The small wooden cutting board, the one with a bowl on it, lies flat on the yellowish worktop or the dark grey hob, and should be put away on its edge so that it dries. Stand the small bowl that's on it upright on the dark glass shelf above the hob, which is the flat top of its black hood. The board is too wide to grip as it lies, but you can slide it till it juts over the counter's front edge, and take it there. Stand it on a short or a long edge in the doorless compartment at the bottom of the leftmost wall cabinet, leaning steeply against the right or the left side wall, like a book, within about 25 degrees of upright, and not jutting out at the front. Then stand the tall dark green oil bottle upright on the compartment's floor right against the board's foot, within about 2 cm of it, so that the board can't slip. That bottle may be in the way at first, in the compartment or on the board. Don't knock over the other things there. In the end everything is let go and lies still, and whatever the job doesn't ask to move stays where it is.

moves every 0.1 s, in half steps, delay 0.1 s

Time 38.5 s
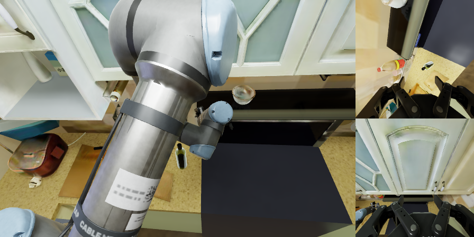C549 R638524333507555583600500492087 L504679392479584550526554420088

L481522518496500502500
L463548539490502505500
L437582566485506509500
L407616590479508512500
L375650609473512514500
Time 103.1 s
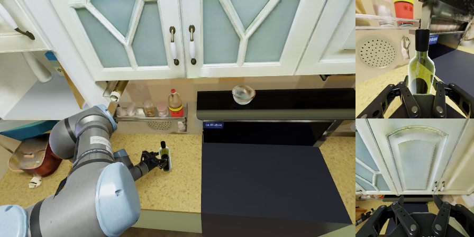C549 R638524333507555583600500492087 L444765403557544570578496438068

L359376406486478495490
L356342392485476491490
L363316383489474487490
L396348407491478489490
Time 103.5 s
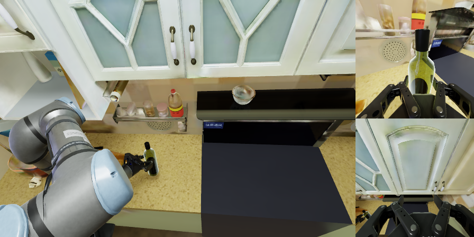C549 R638524333507555583600500492087 L425749391551548572584491447068

L399324400495476486490
L409314403497476484490
L418306405499474484490
L429316418501476484490
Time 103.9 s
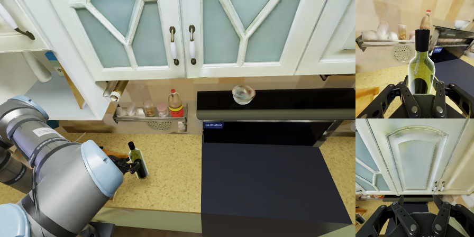C549 R638524333507555583600500492087 L412729378546548575588485456068

L448352436501482488490
L466400459501488492490
L482440477502492496490
L491468489
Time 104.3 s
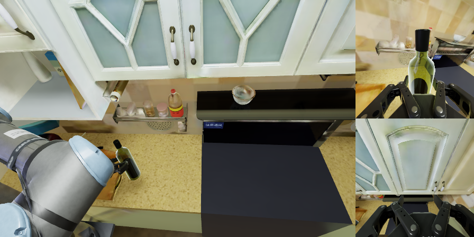C549 R638524333507555583600500492087 L404711370542545579591480463068

L497484494
L500492498
L500496498
hold
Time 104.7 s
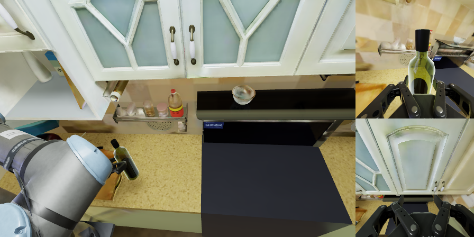C549 R638524333507555583600500492087 L403708369541544580591480464068

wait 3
L502496500
hold
L498494502
L486484505
L471468509502502498490
L451446514
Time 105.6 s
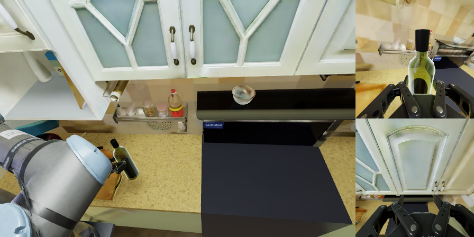C549 R638524333507555583600500492087 L403707369541544580591480464068

L427422520504504498490
L406398526506504497490
L388372528508504497490
L372348531508504497490
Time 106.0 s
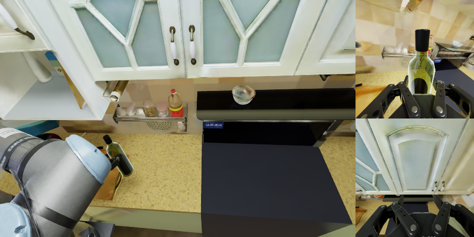C549 R638524333507555583600500492087 L396698371543543580590479463068

L360326530510504497490
L352306529510504497490
L346288525512504497490
L381332518510502497490
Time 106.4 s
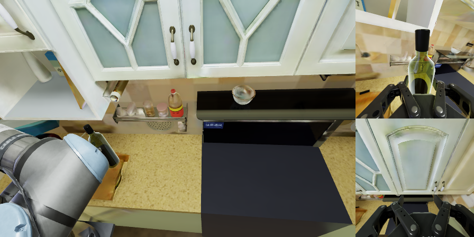C549 R638524333507555583600500492087 L379679375545539580589479461068

L381322516510502497490
L381312512510502497490
L372290511512500499490
L368274507514500499490
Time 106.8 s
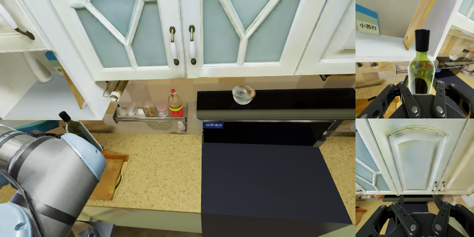C549 R638524333507555583600500492087 L364657377546535582589480459068

L398322505510500499490
L404322502510500499490
L410324500510500499490
L411320498510498499490
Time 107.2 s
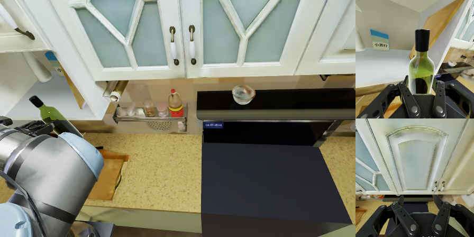C549 R638524333507555583600500492087 L351633378546531583589481458068

L415322497510498499490
L425338496510498499490
L439366495508498499490
L457400496506498499490
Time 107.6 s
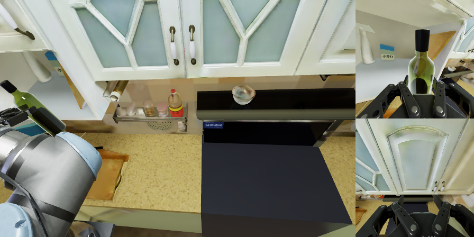C549 R638524333507555583600500492087 L341612377546527585589482458068

L472436496
L484462497
L492480499
L496490500
